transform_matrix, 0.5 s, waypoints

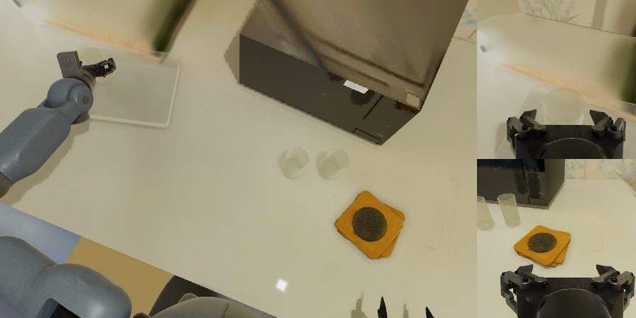R 290 -339 147, 77 21 -61, 25 -97 -1, 103. L 517 710 87, 61 43 -67, 57 -82 0, 90. Camera 171 44 1119, 25 13 -96, 46 -89 0
right matrix: 0.589 0.253 0.768 0.290 0.148 -0.968 0.205 -0.339 0.794 -0.008 -0.607 0.147; gripper: 0.103
left matrix: 0.549 0.574 0.608 0.517 0.381 -0.819 0.429 0.710 0.744 -0.004 -0.668 0.087; gripper: 0.090

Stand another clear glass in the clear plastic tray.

left matrix: 0.544 0.574 0.612 0.478 0.384 -0.819 0.426 0.679 0.746 0.003 -0.666 0.141; gripper: 0.099
